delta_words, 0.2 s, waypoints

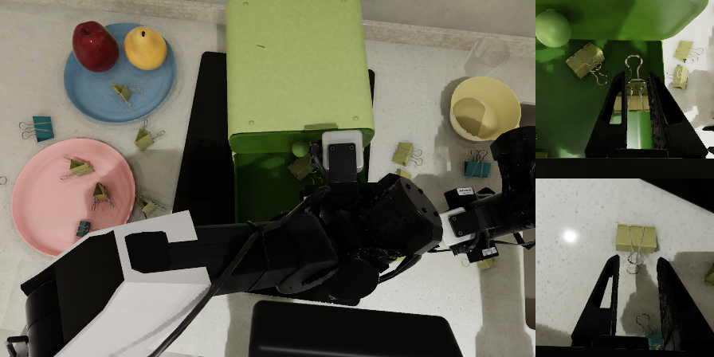R 252 697 110, -56 82 -14, -25 0 97, 27. L 99 576 174, 11 68 72, 99 -16 0, 15. Camera 760, 0 96 28, 100 0 0

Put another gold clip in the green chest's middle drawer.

R left 5 down 25 tipaway 0 close 1 L down 20 away 10 tipaway 0 close 15
